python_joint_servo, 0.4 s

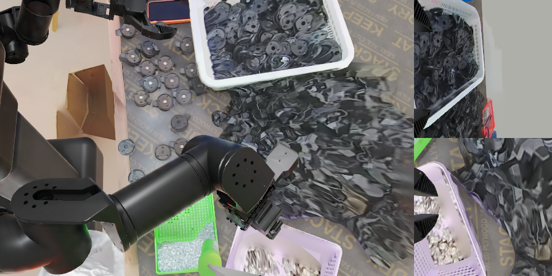R joints -114 -23 124 -63 -72 66 31, 617 -276 128, 22 -13 -97, 72 -65 25, 24. L joints 1 8 9 -157 16 77 -3, 475 228 209, 95 -14 -26, -14 -99 0, 94. Camera 482 -417 1071, 3 35 -93, 100 -7 0
right.servo_j([-1.986, -0.396, 2.168, -1.108, -1.261, 1.156, 0.544])
right.gripper.move(0.024)
left.servo_j([0.023, 0.146, 0.166, -2.744, 0.281, 1.338, -0.046])
left.gripper.move(0.094)

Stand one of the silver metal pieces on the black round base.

right.servo_j([-1.940, -0.399, 2.249, -0.972, -1.145, 1.012, 0.681])
right.gripper.move(0.023)
